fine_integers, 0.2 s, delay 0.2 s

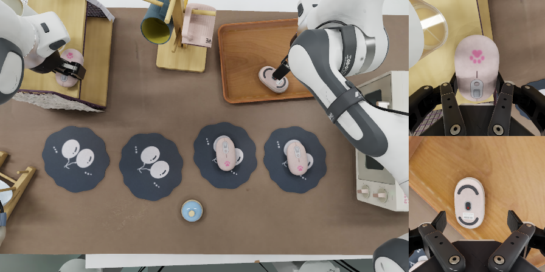R 697 -255 84, -10 13 -99, 76 -63 -15, 88. L 652 347 151, 0 0 -100, -27 -96 0, 60. Camera 434 -8 851, 7 -1 -100, 0 -100 1
69672,-25537,8369,-27074,-12608,509,8760,65175,34673,15085,-31119,4241,13,5995

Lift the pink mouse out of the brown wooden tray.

69959,-25327,7384,-26831,-12776,531,8760,65132,34710,15131,-31113,4234,10,1929
